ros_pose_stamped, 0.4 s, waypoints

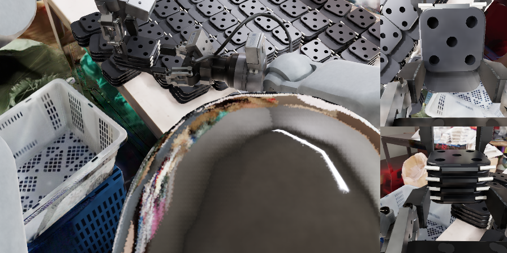R 628 155 120, 22 97 -11, 98 -22 0, 56. L 636 192 140, -3 -17 -98, -97 22 -1, 56. Camera -43 29 827, 58 3 -81, 6 -100 0
right_pose: {position: {x: 0.6281, y: 0.1553, z: 0.1200}, orientation: {x: -0.581, y: -0.464, z: -0.522, w: 0.417}}
right_gripper: {position: 0.0560}
left_pose: {position: {x: 0.6363, y: 0.1920, z: 0.1399}, orientation: {x: 0.621, y: -0.779, z: 0.056, w: 0.066}}
left_gripper: {position: 0.0560}

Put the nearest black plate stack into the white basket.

right_pose: {position: {x: 0.6003, y: 0.2938, z: 0.1202}, orientation: {x: -0.581, y: -0.465, z: -0.522, w: 0.417}}
right_gripper: {position: 0.0150}
left_pose: {position: {x: 0.6085, y: 0.3297, z: 0.1399}, orientation: {x: 0.622, y: -0.778, z: 0.057, w: 0.066}}
left_gripper: {position: 0.0149}
